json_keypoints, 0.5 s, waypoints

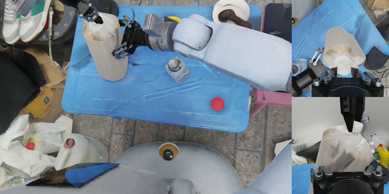R 479 113 602, 23 91 -35, 97 -24 1, 80. L 491 98 704, 7 -4 -100, 72 70 2, 34. Camera 143 -212 1333, 19 26 -95, 1 -96 -26
{"right": {"points": [451.2, 3.6, 643.2, 430.3, 124.9, 601.2, 527.7, 100.4, 602.1]}, "left": {"points": [483.1, 102.1, 823.9, 510.5, 116.7, 704.8, 471.8, 78.9, 703.6]}}

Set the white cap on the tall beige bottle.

{"right": {"points": [443.7, 9.2, 642.9, 429.8, 127.9, 601.6, 507.6, 110.2, 601.8]}, "left": {"points": [488.6, 99.3, 823.3, 507.2, 109.3, 703.6, 476.8, 85.0, 703.2]}}
